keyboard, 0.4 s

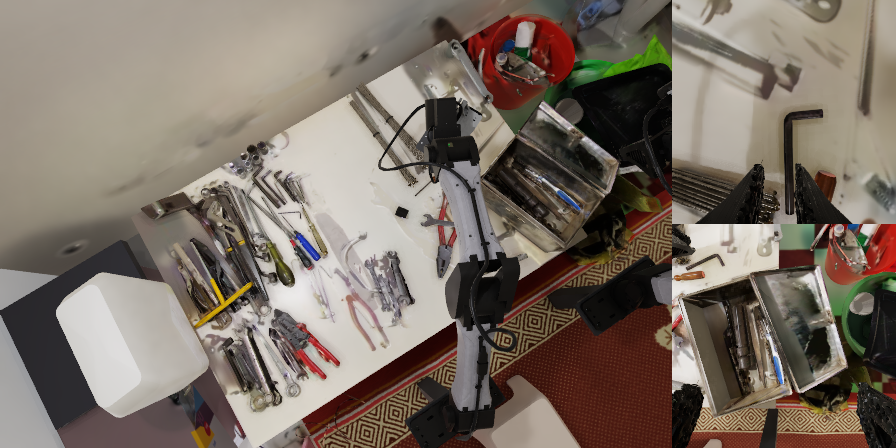R 535 726 289, -24 90 36, 85 1 53, 94. L 252 970 372, 28 87 41, 82 0 -57, 21. Camera 1032, 0 98 19, 100 0 0

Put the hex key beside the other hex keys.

L> d6 f40 s8 k3 x3
